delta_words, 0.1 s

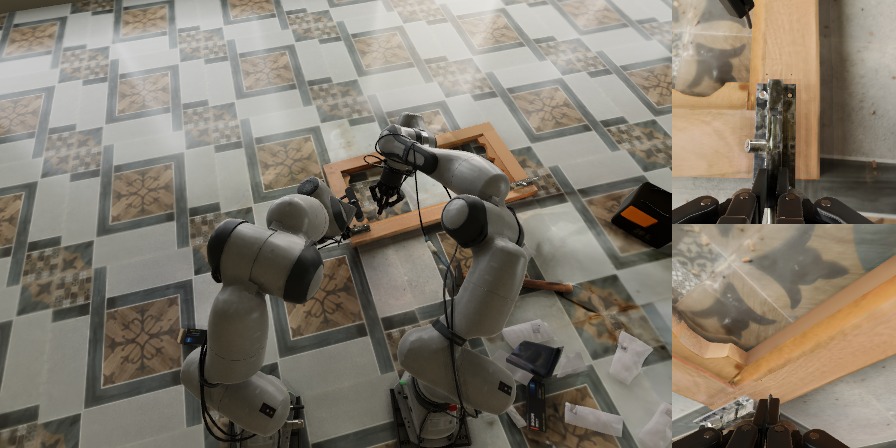R 138 1157 708, -25 81 -53, 90 0 -43, 5. L 20 1181 640, 34 94 10, 30 0 -95, 12. Camera 1244, -2 87 49, 100 2 0

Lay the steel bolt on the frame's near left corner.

R left 11 down 4 near 4 tipaway 0 close 5 L right 14 down 5 away 3 tipleft 1 close 12
